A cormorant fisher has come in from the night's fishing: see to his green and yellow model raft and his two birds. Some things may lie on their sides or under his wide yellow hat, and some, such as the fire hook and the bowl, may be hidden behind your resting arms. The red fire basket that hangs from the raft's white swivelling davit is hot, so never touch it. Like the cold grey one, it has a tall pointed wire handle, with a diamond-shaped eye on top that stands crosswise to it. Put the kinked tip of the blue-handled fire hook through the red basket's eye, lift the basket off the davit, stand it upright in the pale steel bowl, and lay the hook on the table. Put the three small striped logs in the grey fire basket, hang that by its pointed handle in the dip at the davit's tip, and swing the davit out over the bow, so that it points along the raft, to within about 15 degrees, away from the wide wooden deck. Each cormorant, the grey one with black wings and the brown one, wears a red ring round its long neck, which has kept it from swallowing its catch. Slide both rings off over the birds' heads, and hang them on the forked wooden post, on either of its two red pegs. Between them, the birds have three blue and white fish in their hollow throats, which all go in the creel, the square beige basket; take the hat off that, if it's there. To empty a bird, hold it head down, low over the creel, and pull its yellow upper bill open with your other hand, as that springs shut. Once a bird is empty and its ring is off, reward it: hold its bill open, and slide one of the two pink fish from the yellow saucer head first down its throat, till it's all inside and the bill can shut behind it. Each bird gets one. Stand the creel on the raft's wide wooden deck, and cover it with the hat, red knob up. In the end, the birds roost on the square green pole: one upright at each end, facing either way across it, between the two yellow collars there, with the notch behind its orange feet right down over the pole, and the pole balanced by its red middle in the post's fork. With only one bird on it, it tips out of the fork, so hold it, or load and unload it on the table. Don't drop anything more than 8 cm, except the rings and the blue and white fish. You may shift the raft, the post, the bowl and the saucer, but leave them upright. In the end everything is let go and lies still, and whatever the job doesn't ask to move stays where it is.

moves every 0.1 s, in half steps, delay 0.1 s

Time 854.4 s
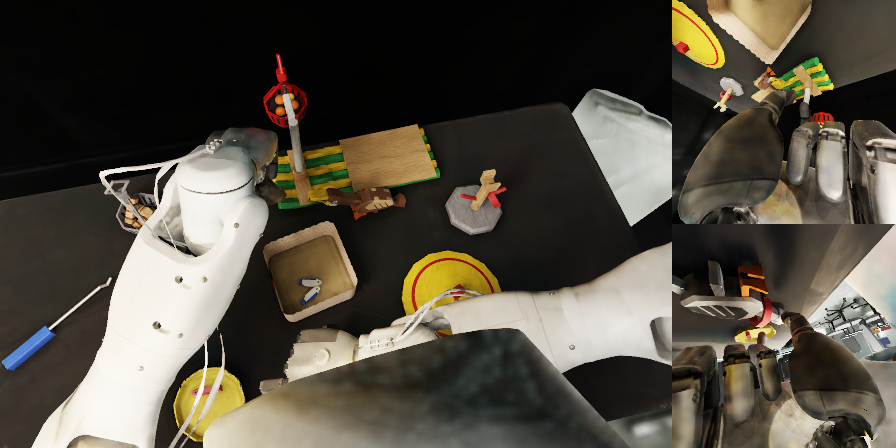C566 R485685262464591479582520446037e597613278 L478657338512599510468494595014e436636238

R574440518
R574440518
R542466512
R511492505
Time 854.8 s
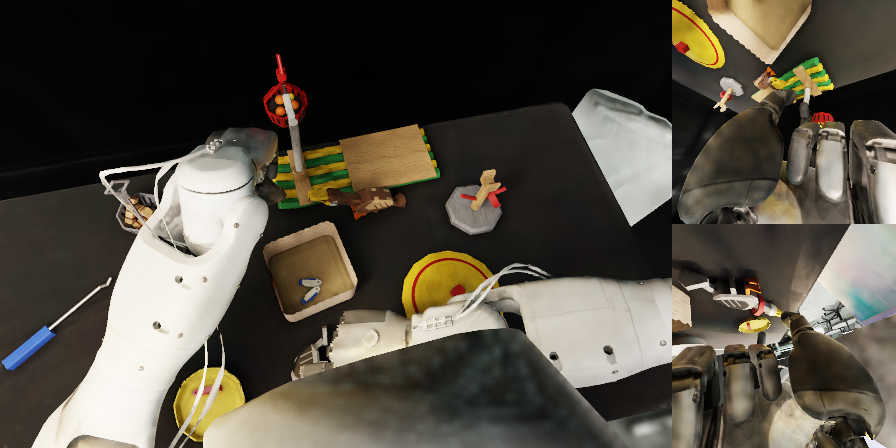C566 R499673265464591479582520446037e612603273 L478657338512599510468494595014e436636238

hold
hold
R508490492500500500488
R516482485500500500488
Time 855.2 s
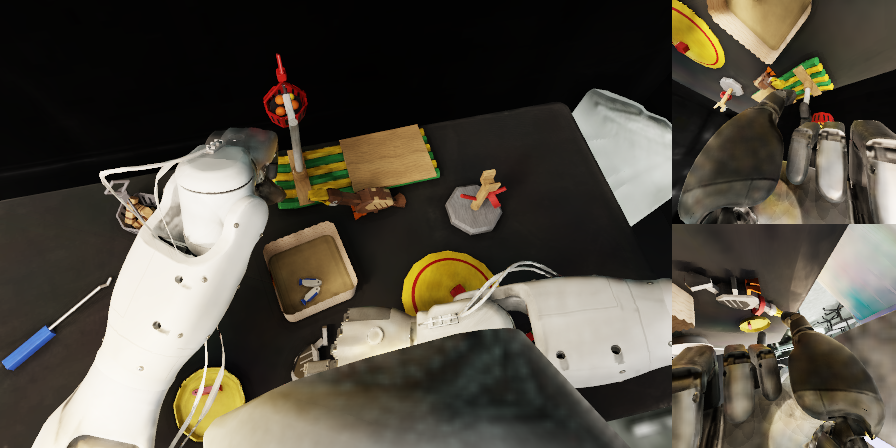C566 R500672265464591479582520446035e613602272 L478657338512599510468494595014e436636238

R510488494500500500495
hold
hold
hold
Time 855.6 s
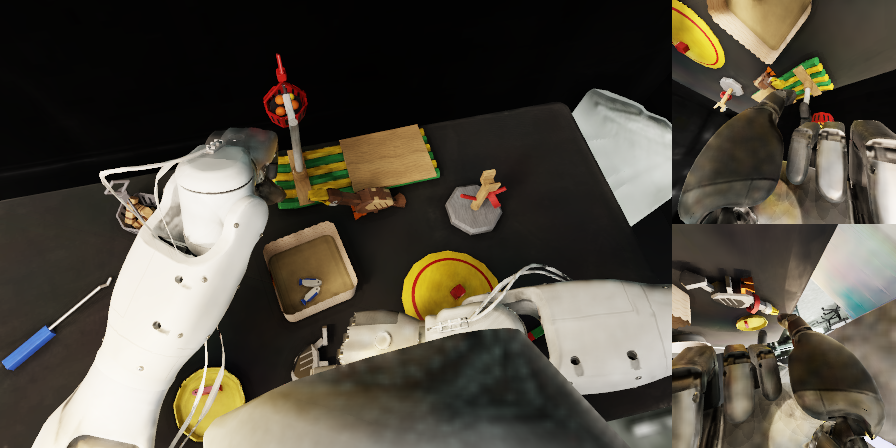C566 R502670263464591479582519446027e615601271 L478657338512599510468494595014e436636238

R505504503500502498500e502498500
R520514509504504493500e507488498
R540524520507506487500e512478495
R561530529509508482500e519468490
R579536538512512476500e524460485
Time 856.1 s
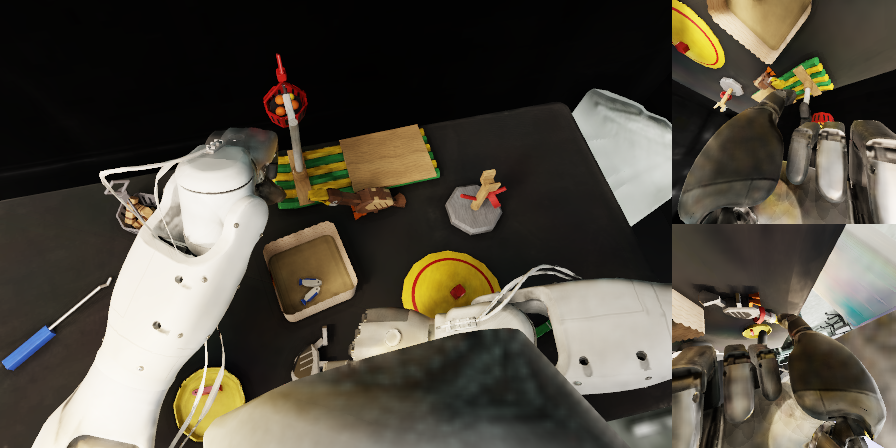C566 R508674267470594483582515444027e617597270 L478657338512599510468494595014e436636238

R594538544514514475500e528456480
R608534547515518473500e531454473
R614530547515520473500e533456465
R618524541513522474500e535460459
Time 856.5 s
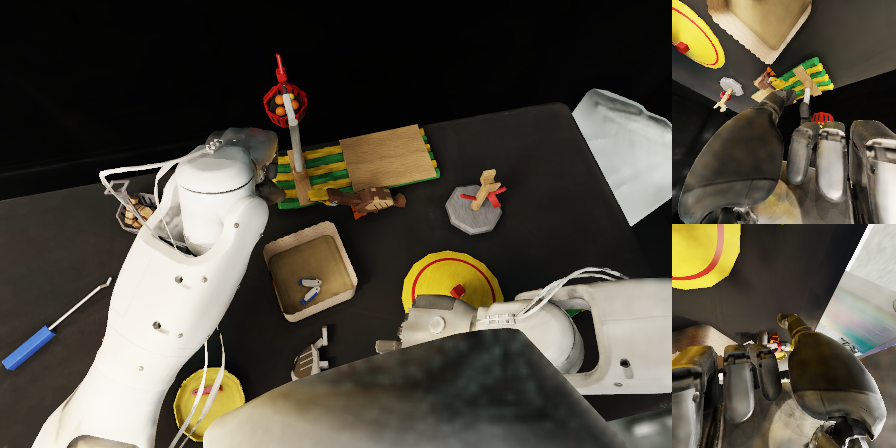C566 R530682276489599495577506436027e623588265 L478657338512599510468494595014e436636238

R613518534512524478500e534466455
R609514527511526480500e532472452
R599510518511524482500e530480452
R582506512510522486500e528488451
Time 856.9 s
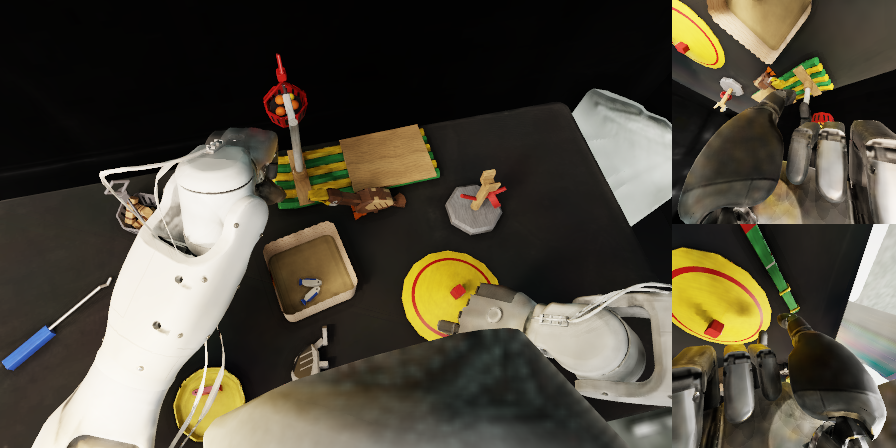C566 R554686282506600504564500423027e630581255 L478657338512599510468494595014e436636238

R567508502507522489500e526496455
R554508497506520493500e520500460
R540506496505516495500e517504465
R528504495503512497500e513506472
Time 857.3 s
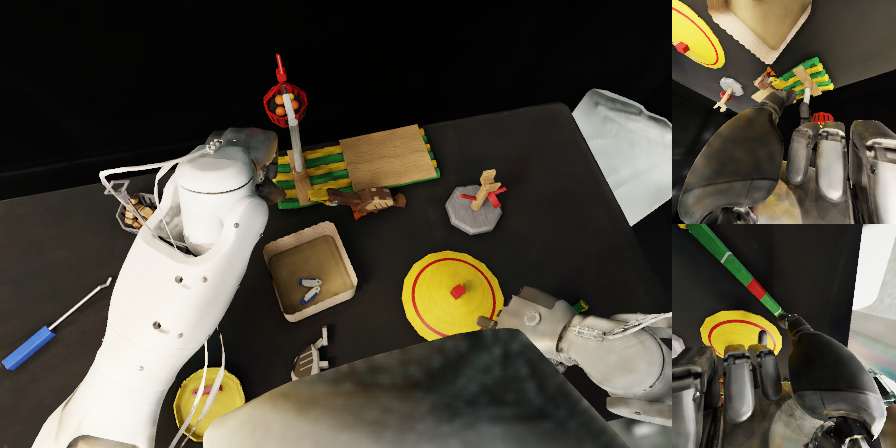C566 R568687283514599508552499414027e635580247 L478657338512599510468494595014e436636238

R518504494502508499500e509504480
R509502496e505504489
Re501502496
hold
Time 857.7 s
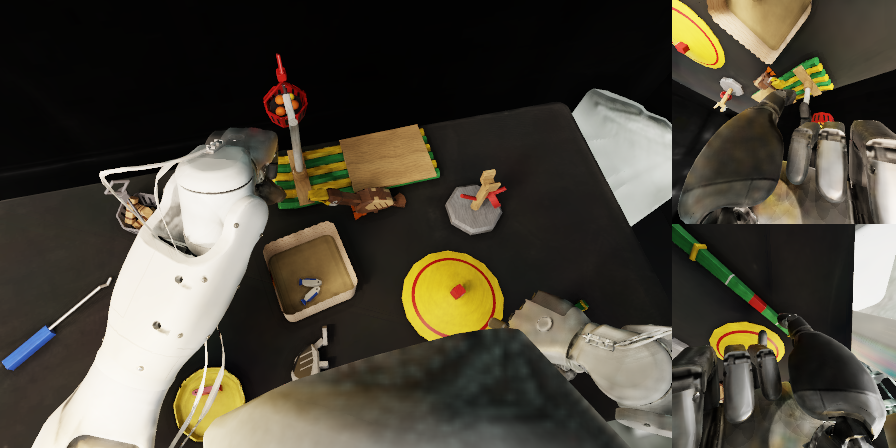C566 R572688282516598508547500412027e637581243 L478657338512599510468494595014e436636238

hold
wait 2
R502504500e500504502
R503516503e498508508
R505528505e494514515
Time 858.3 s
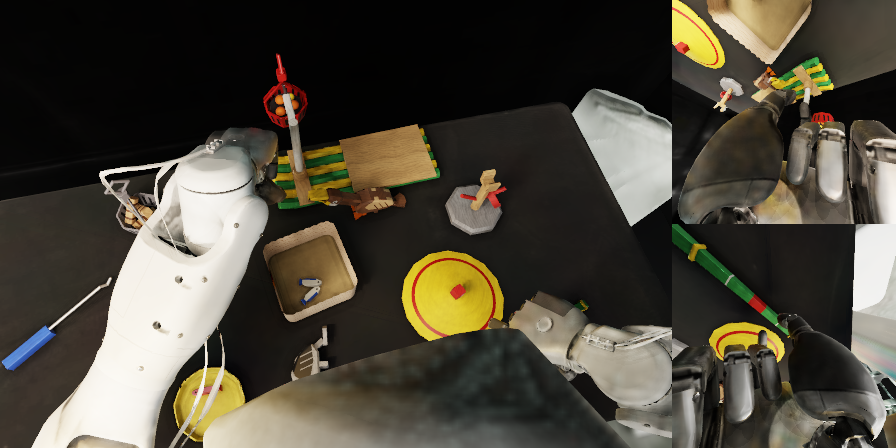C566 R572689282516598508548500412027e637582243 L478657338512599510468494595015e436636238

R507534504e493518519
R506532501e494518515
R502522499e496514509
R500508498e499506504
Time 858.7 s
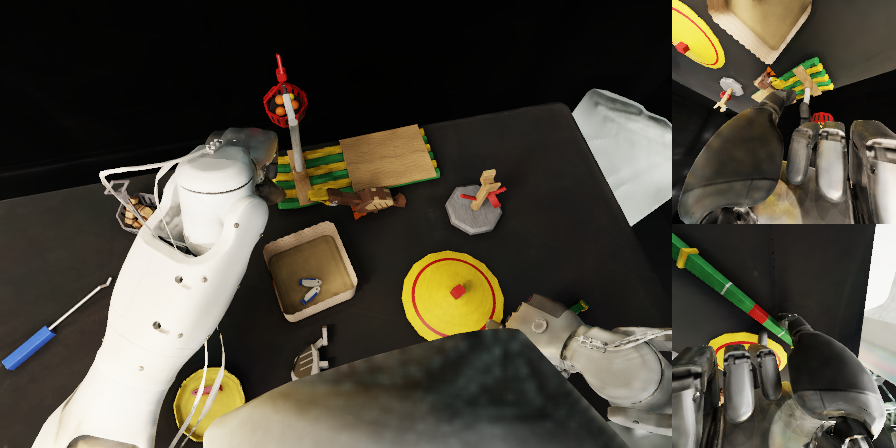C566 R573695282515598508547500412027e636585246 L478657338512599510468494595015e436636238

hold
hold
hold
hold
R500502500500500500473
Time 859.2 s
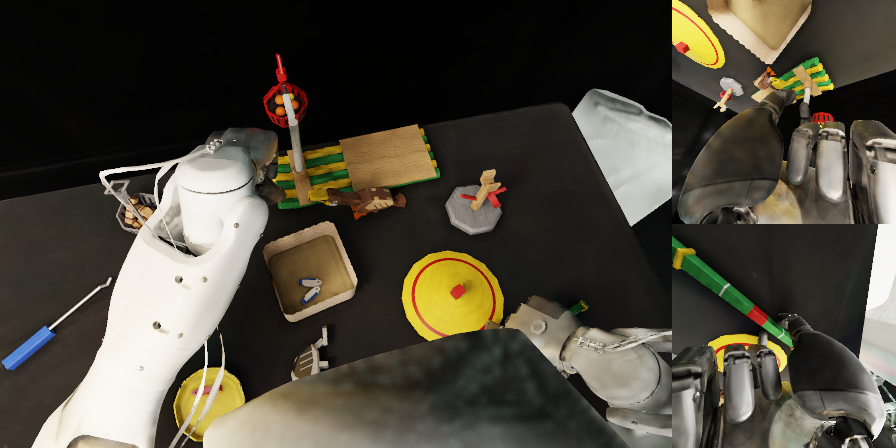C566 R573696282515598508547500412027e636586246 L478657338512599510468494595015e436636238

R500502500500500500473
R500500500500500500492
R500500500500500500492
R502500500500500500492
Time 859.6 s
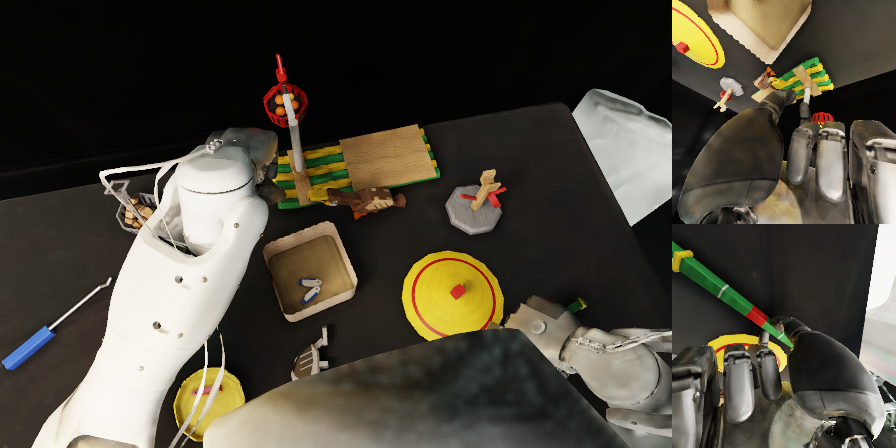C566 R573696282516598509548500412011e636586247 L478657338512599510468494595015e436636238

hold
hold
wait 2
R500482500
R500464500
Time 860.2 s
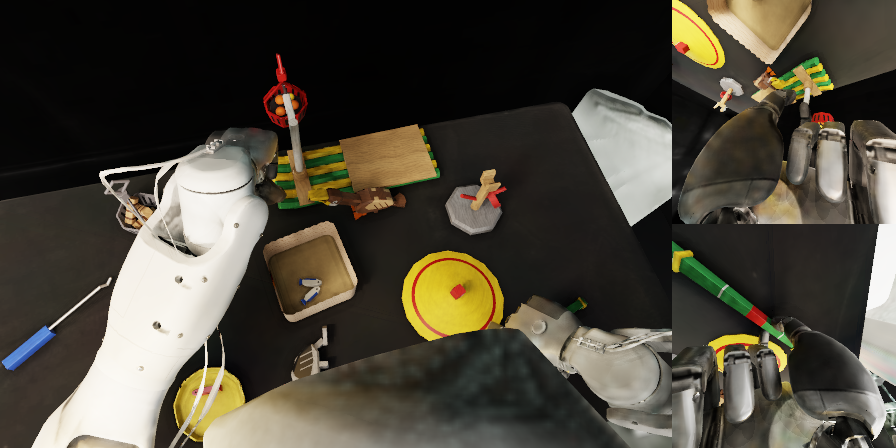C566 R573695282516598509548500412011e636585245 L478657338512599510468494595015e436636238

R507450531
R511438563
R520430579e466398553
R524432578e462402546
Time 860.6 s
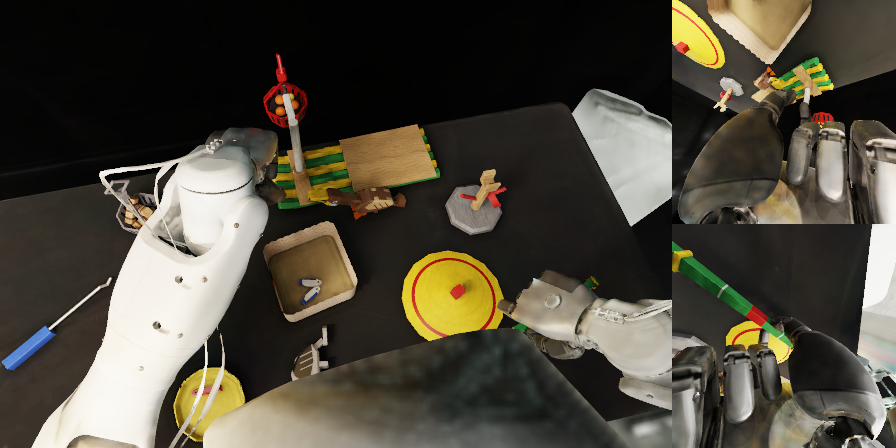C566 R575684291515599508547500412011e638580240 L478657338512599510468494595015e436636238

R513460547
R503490511
hold
hold
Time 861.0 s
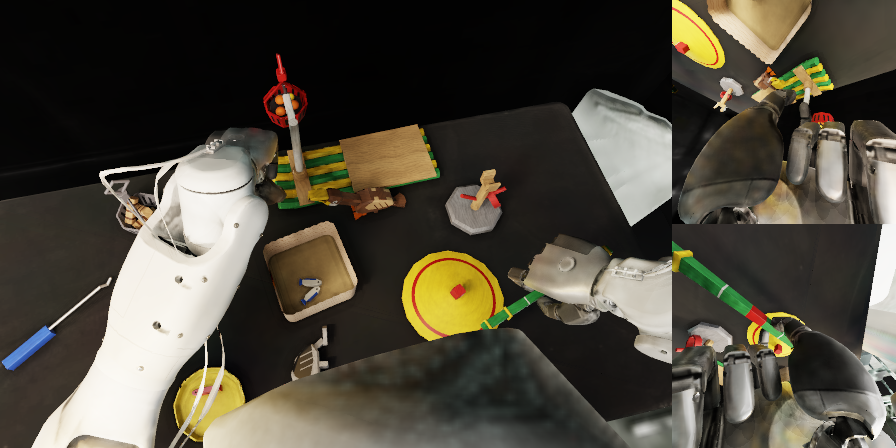C566 R577677298516598509548500412011e634570246 L478657338512599510468494595015e436636238

R501502504e500502502
R504504517500496500492e498504510
R510508535502492500492e494506517
R514512551504488499492e489512526
R514514561505484497492e488516532
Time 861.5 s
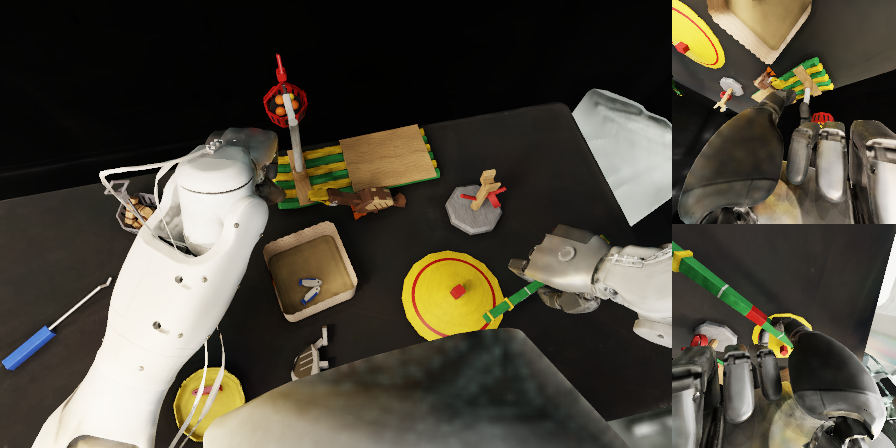C566 R579678304515598510551501414011e633571248 L478657338512599510468494595015e436636238

R512516567502482499492e485524535
R511520571502482500492e485530537
R509522570502482500492e485536537
R507524564502482500492e484542533
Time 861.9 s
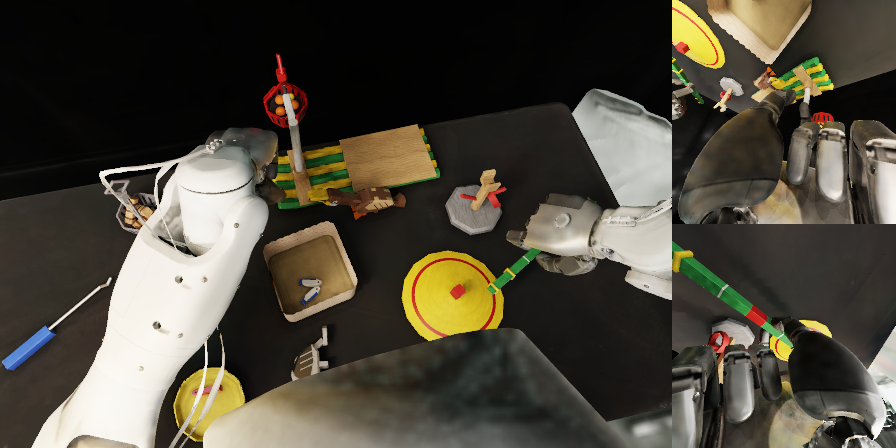C566 R582682319514598515562503422011e630576255 L478657338512599510468494595015e436636238

R508526558501482502492e485546529
R512530550500484502492e486548523
R515530539500488502492e487548517
R518530529498492501492e491542512
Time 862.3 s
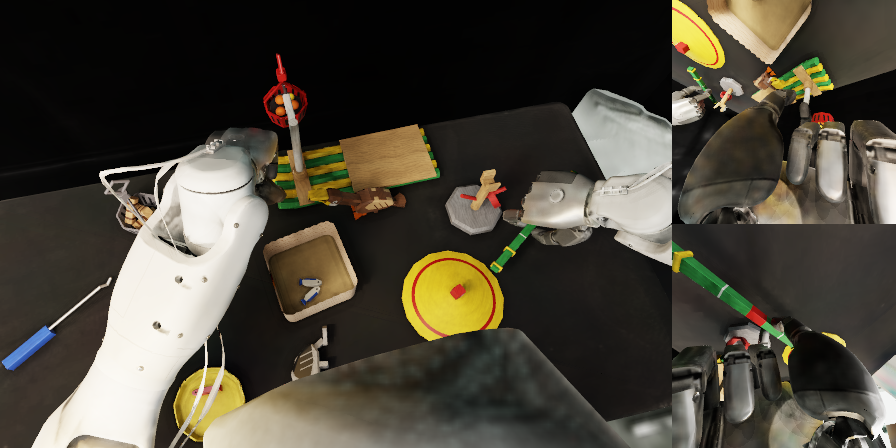C566 R585687332511598517571504430011e627586261 L478657338512599510468494595015e436636238

R516526518498494501492e492536508
R512520509498494501492e495528505
R509514504e497516503
R501506502e498506501
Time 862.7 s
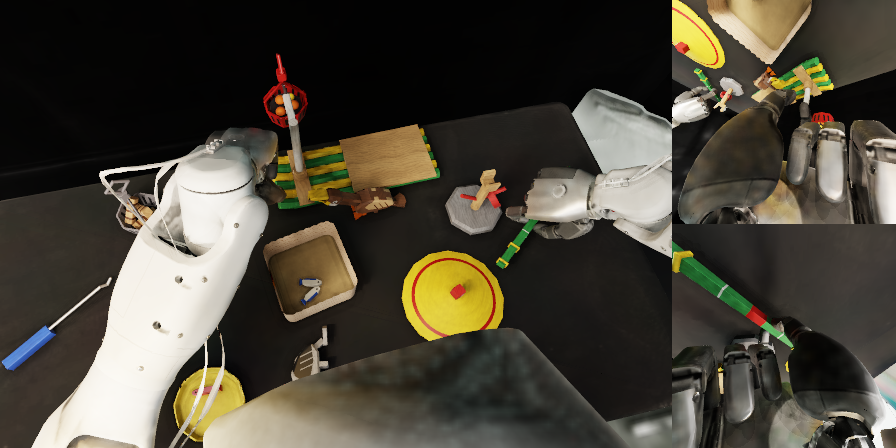C566 R588692335509598516574504433011e625593263 L478657338512599510468494595015e436636238

hold
hold
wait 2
R500506500e500504500
R500516500e498512501
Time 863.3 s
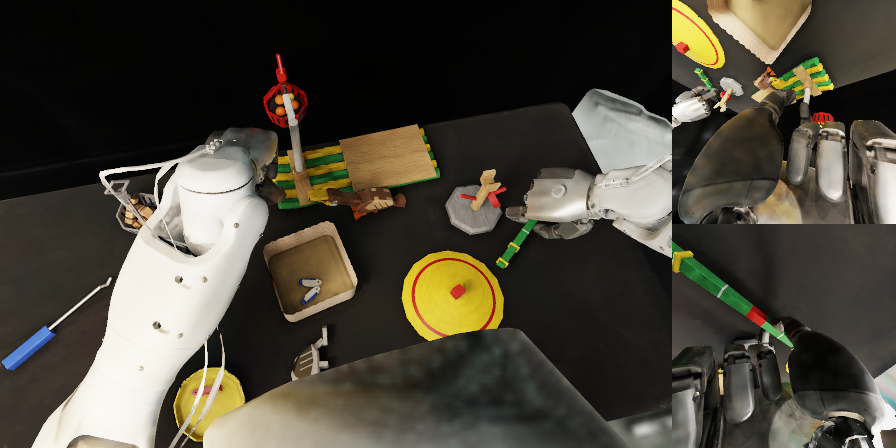C566 R588693335509598516575504434011e625594263 L478657338512599510468494595015e436636238

R500518500502502500492e498512501
R500510500e500506500
hold
hold
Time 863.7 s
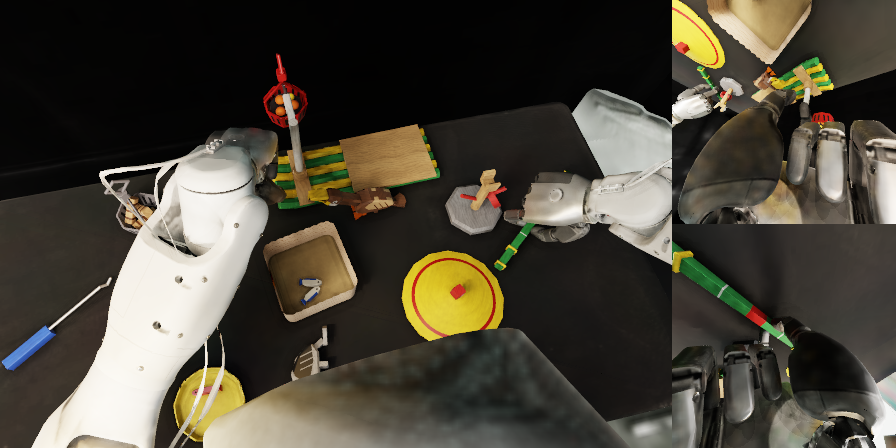C566 R588696335509598516574504433011e624595263 L478657338512599510468494595015e436636238

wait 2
R500498500500500500525
R500498500500500500525
R500500500500500500517
hold
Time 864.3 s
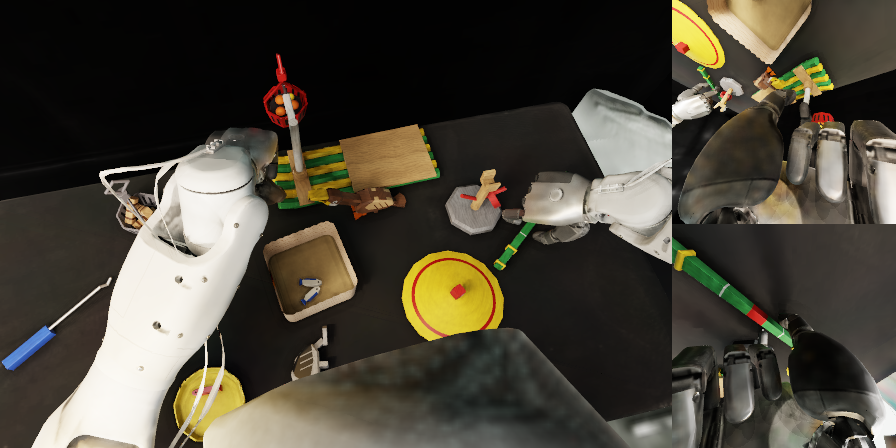C566 R588695335509598517574504433029e625595263 L478657338512599510468494595015e436636238

hold
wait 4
R499472498
R497444495
R500420498
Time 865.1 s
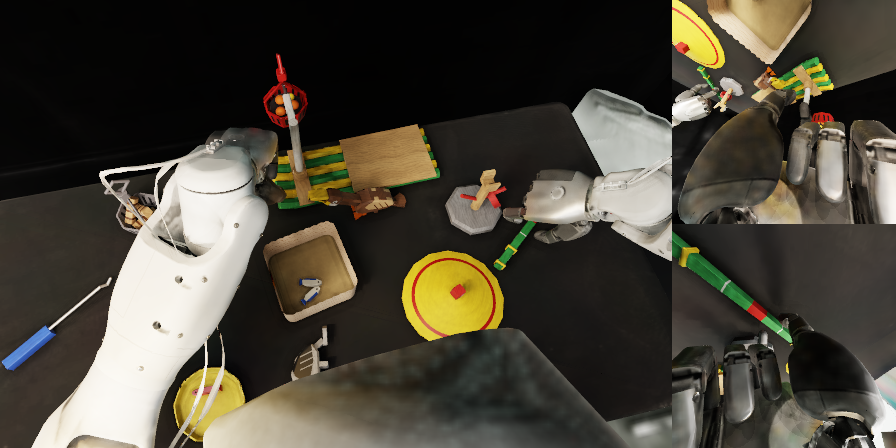C566 R588691335509598517574504433030e626594261 L478657338512599510468494595015e436636238

R500406498
R502402500
R501402502
R502402500
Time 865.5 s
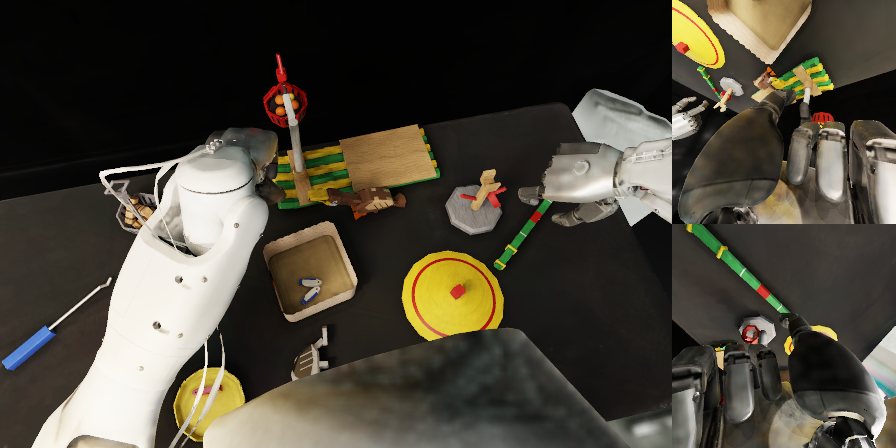C566 R588672335509598516574504433030e632588254 L478657338512599510468494595015e436636238

R502402500e512474476
R501444502e505482489
R500488502
hold
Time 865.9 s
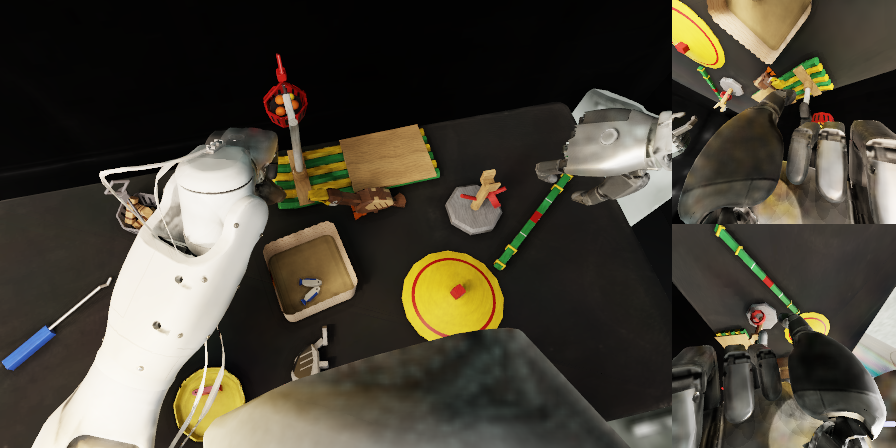C566 R588656335509598517574504433030e634584250 L478657338512599510468494595015e436636238

hold
hold
R485488501500500500520
R472476503500500500520
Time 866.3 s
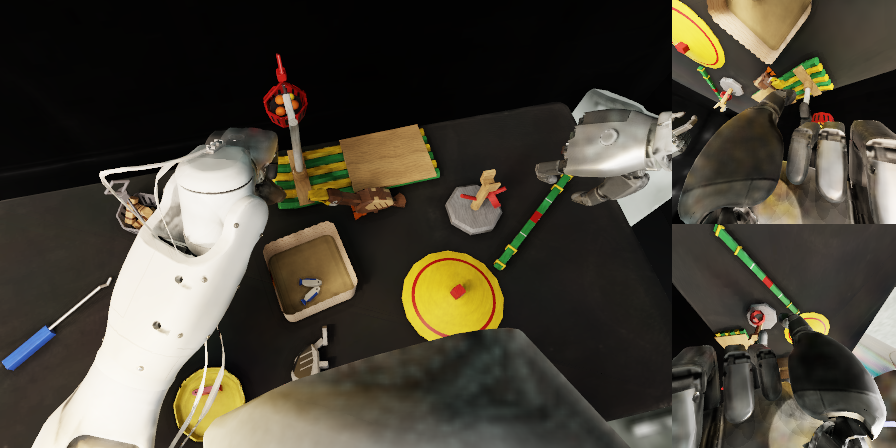C566 R587656335509598517574504433035e634584250 L478657338512599510468494595015e436636238

R481484503500500502510
R496496501
hold
hold
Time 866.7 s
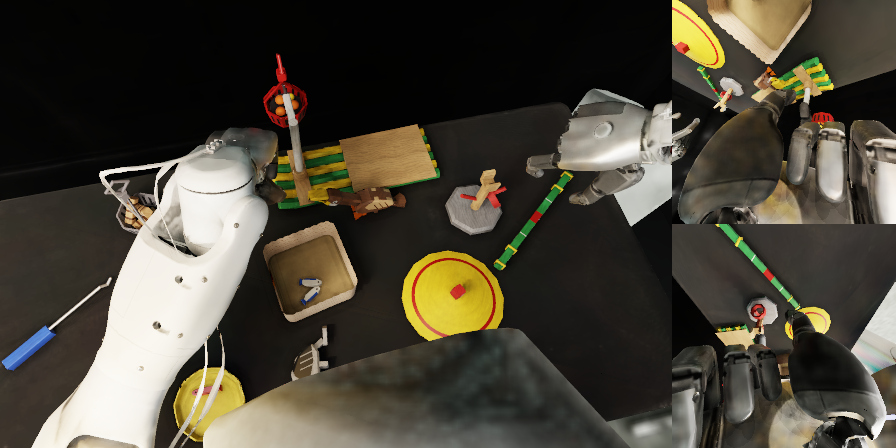C566 R584654335509598516574504433049e633584251 L478657338512599510468494595015e436636238

hold
R490500506e496500507
R471500526501506502500e486500523
R443504546505514505500e473504543
R412512557504518509500e461514558
R384522560502522515500e448528570
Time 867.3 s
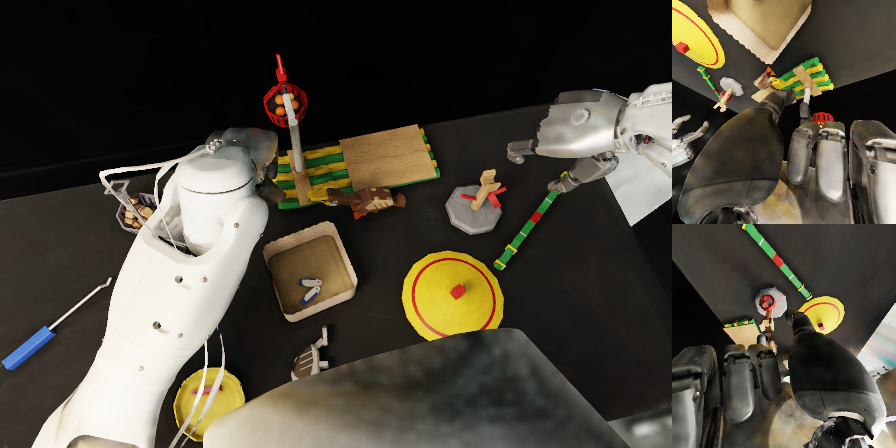C566 R575654343507598518569508428049e629585257 L478657338512599510468494595015e436636238

R361536552497526520500e437544571
R349552537492530523500e428562567
R346566515486530523500e424574556
R353576495478532523500e424582541
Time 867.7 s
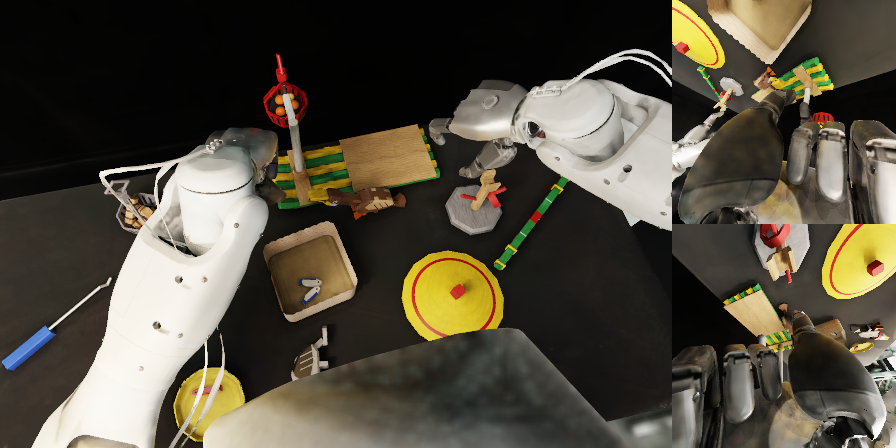C566 R546663353495599515549515414049e616595271 L478657338512599510468494595015e436636238

R373576479476532521500e430582524
R399570469475526517500e440574510
R427554470479520511500e454558503
R456532479486514507500e473536500
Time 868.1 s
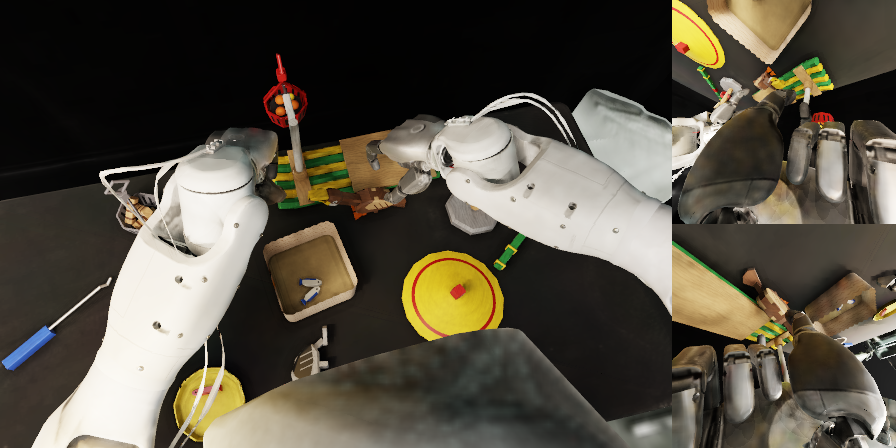C566 R521678349483598500528505404049e602611276 L478657338512599510468494595015e436636238

R483512492495504503500e490512500
hold
hold
hold
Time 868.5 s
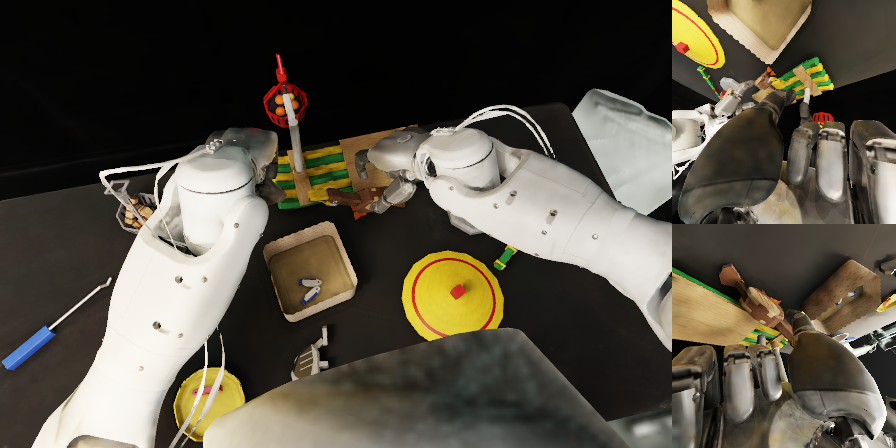C566 R517681347480598496524501403049e599615276 L478657338512599510468494595015e436636238

hold
R498516500e494506501
R492544498e482518500
R491550496e478522499
R495524497e488510499
R498504500
